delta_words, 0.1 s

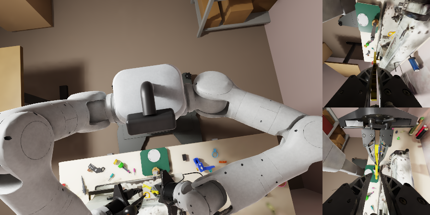R -70 721 -205, 56 81 20, 26 6 -96, 26. L -32 741 -195, -60 79 -11, 24 5 -97, 8. Camera 1047, 0 99 16, 100 0 0

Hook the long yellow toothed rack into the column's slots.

R left 11 up 4 near 3 cw 3 open 35 L down 1 away 2 tipaway 1 ccw 1 close 8
